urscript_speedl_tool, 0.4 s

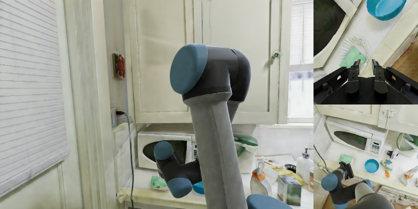R 41 467 739, 8 82 57, 39 50 -77, 28. Camera 554, 0 9 100, 100 3 0

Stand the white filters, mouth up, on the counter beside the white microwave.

speedl(in_tool([0.006, 0.009, 0.041, 0.00, 0.00, 0.00]), a=5)
rq_move(171)
